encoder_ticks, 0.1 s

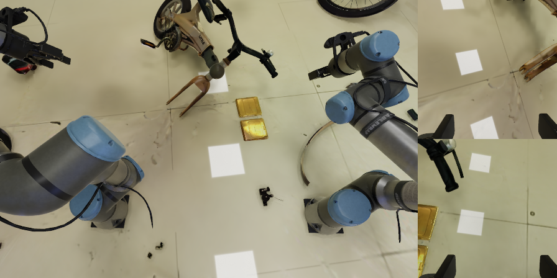R joints -60 -68 -118 -57 76 10, 479 -407 325, 51 0 -86, 24 -96 15, 88. L joints -42 -76 -91 -109 63 54, 427 543 425, 31 -38 -87, -14 -92 35, 88. Camera -142 8 1001, 44 2 -90, 2 -100 -2
1364,1269,701,1396,2915,2160,88,1574,1187,1011,812,2761,2668,88

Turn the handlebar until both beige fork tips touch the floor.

1373,1247,701,1420,2908,2149,88,1574,1166,1032,789,2755,2682,88
